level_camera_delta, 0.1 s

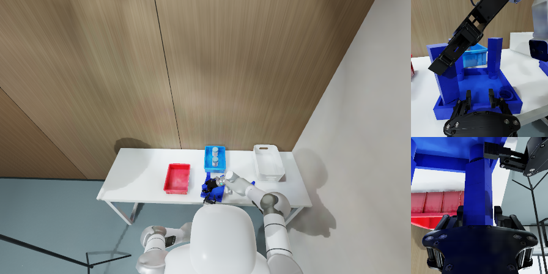R -17 1157 607, -71 70 9, -12 0 -99, 40. L 32 1232 576, 30 3 95, 95 -1 -30, 35. Camera 1269, -1 72 69, 100 1 0

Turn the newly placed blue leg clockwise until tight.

R502506496499522499460 L495516493496499502499
